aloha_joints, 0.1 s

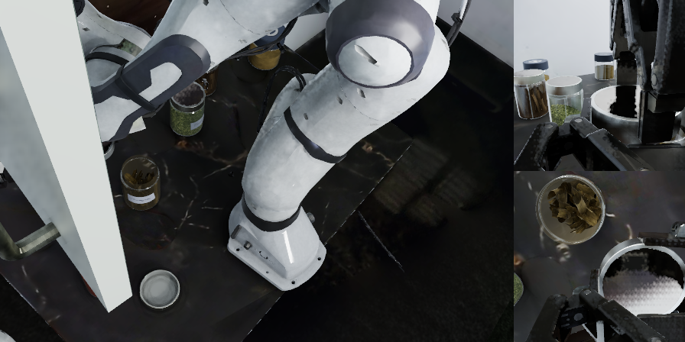R joints 25 -21 9 -162 4 141 45, 297 -103 159, 0 -1 -100, 27 96 -1, 77. L joints -4 29 -18 -136 -86 98 -18, 299 -106 159, -37 -93 0, -93 37 0, 77. Camera -227 121 1004, 29 -44 -85, -67 -73 15
[-0.065, 0.514, -0.317, -2.378, -1.504, 1.713, -0.312, 0.87, 0.444, -0.362, 0.163, -2.822, 0.075, 2.456, 0.782, 0.88]

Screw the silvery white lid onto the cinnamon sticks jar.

[-0.058, 0.515, -0.308, -2.372, -1.479, 1.703, -0.320, 1.00, 0.453, -0.434, 0.143, -2.819, 0.071, 2.383, 0.681, 0.42]
